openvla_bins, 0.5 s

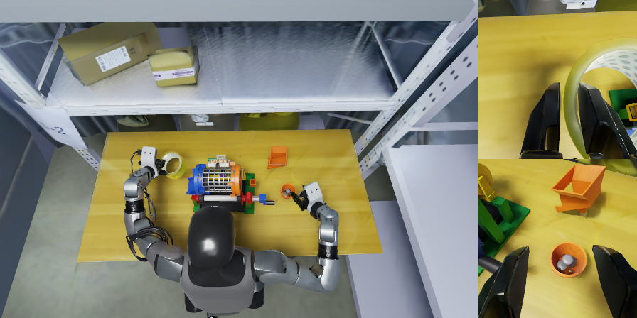R 225 120 1003, -41 -45 80, 90 -37 25, 49. L -307 8 1059, 19 -38 91, 98 11 -16, 14. Camera 1116, 2 -46 -89

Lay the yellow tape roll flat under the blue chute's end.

128 128 128 128 128 128 157 121 161 145 121 141 192 0
